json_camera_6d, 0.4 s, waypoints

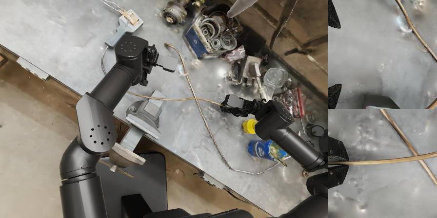R 308 -16 1035, -34 -6 94, 30 -95 5, 7. L -61 -167 911, 7 13 99, -30 95 -10, 95. Camera 905, 30 -12 -94
{"right": {"position": [0.308, -0.016, 1.035], "rotation": [-0.890, -0.301, -0.343, 0.304, -0.952, 0.047], "gripper": 0.007}, "left": {"position": [-0.061, -0.167, 0.911], "rotation": [0.951, 0.290, -0.107, -0.300, 0.949, -0.099], "gripper": 0.095}}

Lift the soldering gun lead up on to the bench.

{"right": {"position": [0.308, -0.015, 1.036], "rotation": [-0.890, -0.303, -0.341, 0.304, -0.951, 0.050], "gripper": 0.047}, "left": {"position": [-0.061, -0.167, 0.907], "rotation": [0.951, 0.291, -0.106, -0.301, 0.948, -0.100], "gripper": 0.094}}
